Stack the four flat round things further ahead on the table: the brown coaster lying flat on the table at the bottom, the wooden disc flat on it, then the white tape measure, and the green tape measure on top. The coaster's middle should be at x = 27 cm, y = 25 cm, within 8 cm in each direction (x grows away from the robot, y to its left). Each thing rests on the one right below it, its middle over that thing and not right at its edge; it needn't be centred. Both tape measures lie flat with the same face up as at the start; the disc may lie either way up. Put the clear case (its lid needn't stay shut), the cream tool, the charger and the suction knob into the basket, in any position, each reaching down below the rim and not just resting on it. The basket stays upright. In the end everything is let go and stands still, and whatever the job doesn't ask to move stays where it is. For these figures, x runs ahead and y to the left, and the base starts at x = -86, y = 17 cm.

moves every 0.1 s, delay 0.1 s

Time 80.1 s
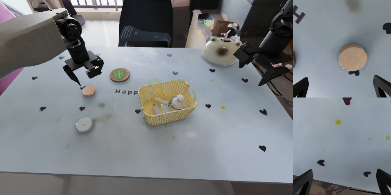C552 R592586340499600500472500596089e664552262 L442607356499600500426499432089e378554270 E500551

L489497493500497500500
L491498494
L494498496500498499500
L496501498
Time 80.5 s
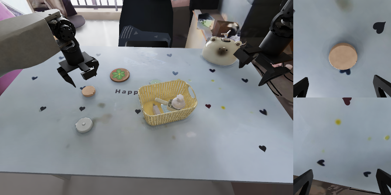C552 R592586340499600500472500596089e664552262 L439607354499600500428499430089e376554267 E500551

L499504499
L501507500
L501508500
L501506499
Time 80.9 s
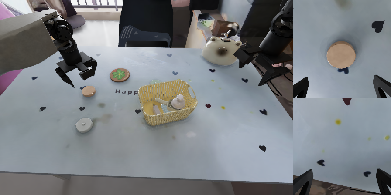C552 R592586340499600500472500596089e664552262 L438607354500600501429501430089e376554266 E500551

L500503499
hold
hold
L500513498
L501524496
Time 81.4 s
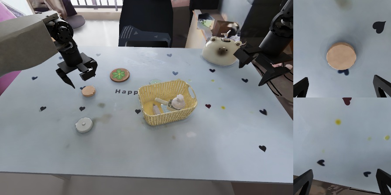C552 R592586340499600500472500596089e664552262 L438609355500600501429501430089e376555265 E500551

L501532495
L500534496
L500523499
L500514500
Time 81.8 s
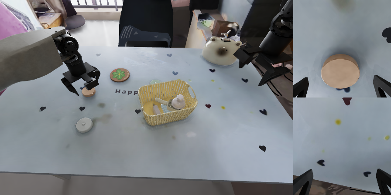C552 R592586340499600500472500596089e664552262 L439621353500600500429500430089e376558265 E500551

L500508501
L500505501
L500505501e501507500
L500504501e501508500
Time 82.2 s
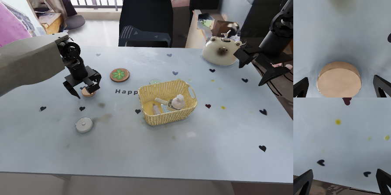C552 R592586340499600500472500596089e664552262 L439623353500600501429500430089e376559265 E500551

L500505499499500500460
L500503499499501500460
L500502500500501500461
L500501500500500500480
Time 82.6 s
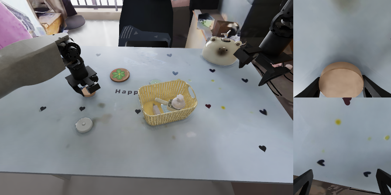C552 R592586340499600500472500596089e664552262 L439623353500600500429501430055e376560265 E500551

L499501500500500501481
L500501500500500500481
hold
L500495500
L499489500
L499469500
L501452501
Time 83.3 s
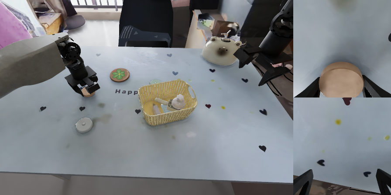C552 R592586340499600500472500596089e664552262 L438621352499600498429498430055e376559265 E500551

L502460505
L501481505
hold
L499507496
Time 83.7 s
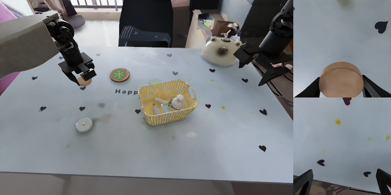C552 R592586340499600500472500596089e664552262 L439610354499600501429500430055e376556266 E500551

hold
L500497501
L501496502
L501496502
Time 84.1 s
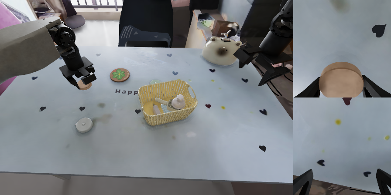C552 R592586340499600500472500596089e664552262 L438611353499600500429499430055e376557265 E500551

L501497501
L501498501
L501498501
L501498501
L501498501
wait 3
L511499510
L523499520
L532499526
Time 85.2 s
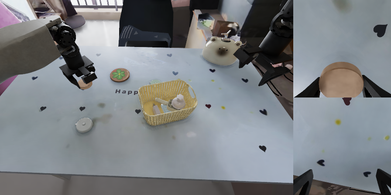C552 R592586340499600500472500596089e664552262 L441611356499600499429499429055e378557268 E500551

L524498517
L521498517
L522499521e520492524
L526499526e525492528
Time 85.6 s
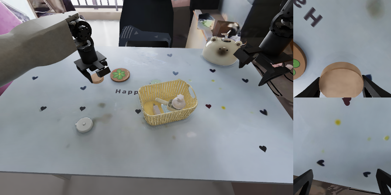C552 R592586340499600500472500596089e664552262 L450611364500600499429500430055e385557278 E500551

L523495518
L524495518
L523500521
L526502526
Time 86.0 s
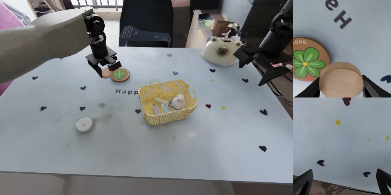C552 R592586340499600500472500596089e664552262 L460610372500600500429500430055e393555286 E500551

L521501516
L519511513
L517521515
L517524517
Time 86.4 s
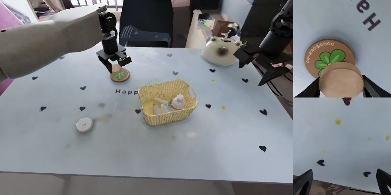C552 R592586340499600500472500596089e664552262 L468612379501600501429502430055e401556293 E500551

L511525507
L505522500
L499514500
L496509500
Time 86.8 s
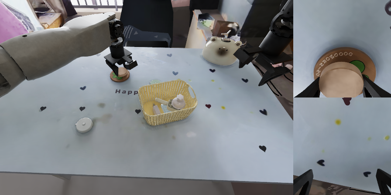C552 R592586340499600500472500596089e664552262 L472620380500600500428500430055e405559295 E500551

L497505501500500501527
L498503501500500501527
L498502501500500501521
L498502500
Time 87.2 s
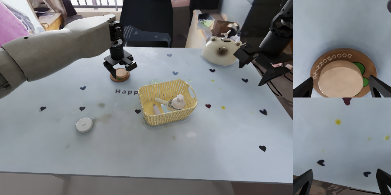C552 R592586340499600500472500596089e664552262 L472621381500600500428500430080e405560295 E500551

L498501500
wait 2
L499495500
L499489500
L500467500
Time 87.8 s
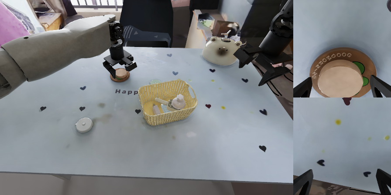C552 R592586340499600500472500596089e664552262 L471620380499600499428499430080e405558295 E500551

L500447502
L501456504
L501478504
hold
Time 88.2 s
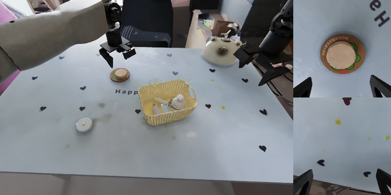C552 R592586340499600500472500596089e664552262 L472603382500600502429502430080e405554296 E500551

L499510496
L500506498
hold
hold
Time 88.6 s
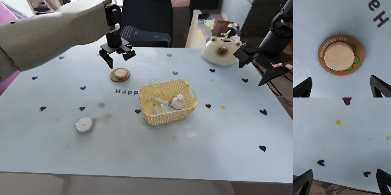C552 R592586340499600500472500596089e664552262 L471607381499600500428499430080e404554295 E500551

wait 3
L495498486
L489499472
L484500467
L481500468500498500500
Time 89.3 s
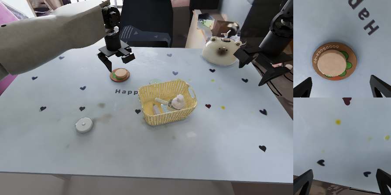C552 R592586340499600500472500596089e664552262 L469606372499600500428500431080e398554291 E500551

L483500467
L485500467
L484500467
L484500466
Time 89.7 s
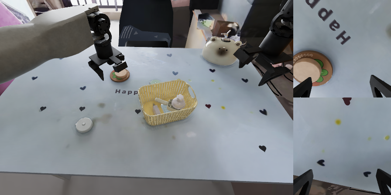C552 R592586340499600500472500596089e664552262 L464606359500600500429500430080e388554281 E500551

L484500467
L484500468500499500500
L484500466
L484500467
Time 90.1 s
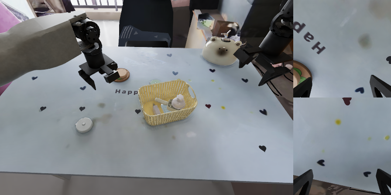C552 R592586340499600500472500596089e664552262 L458606346500600500429500430080e380553272 E500551

L484500467500498501500
L484500467
L485500467
L484500467500499500505
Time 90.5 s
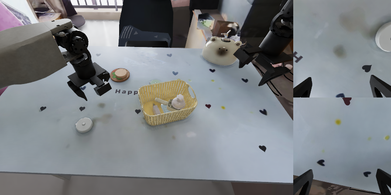C552 R592586340499600500472500596089e664552262 L453606333500600500430500429080e373553261 E500551

L484501466500499500505
L485501467
L486500471
L488500476
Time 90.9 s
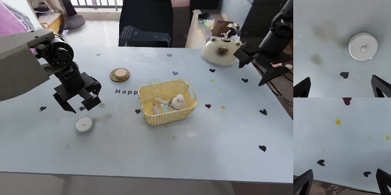C552 R592586340499600500472500596089e664552262 L448605320500600500430500428084e367553249 E500551

L490500480
L492500484
L493501488
L495501490
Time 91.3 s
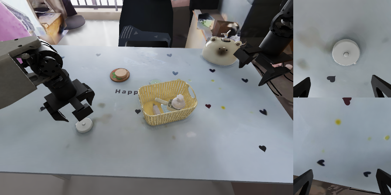C552 R592586340499600500472500596089e664552262 L445605314500600500430500428084e364553242 E500551

L496501492
L497504496
L498507499
L499509499
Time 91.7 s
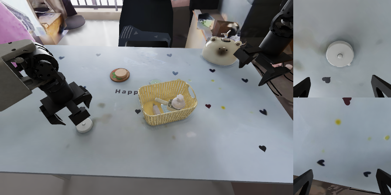C552 R592586340499600500472500596089e664552262 L444606312500600500431500428084e363553240 E500551

L499510499
L500506500
L500503500
L499502500
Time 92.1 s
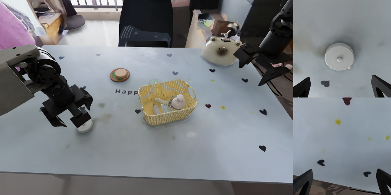C552 R592586340499600500472500596089e664552262 L444608312500600500431500428084e363554240 E500551

hold
L501513500
L503524500
L502532498
L501531498
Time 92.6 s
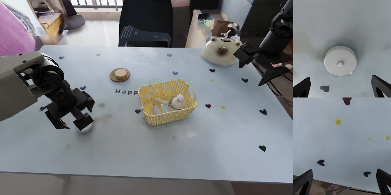C552 R592586340499600500472500596089e664552262 L445615311500600500430500428084e363555240 E500551

L500522500
L499515500
L500510500e501509500
L499508500e501509500
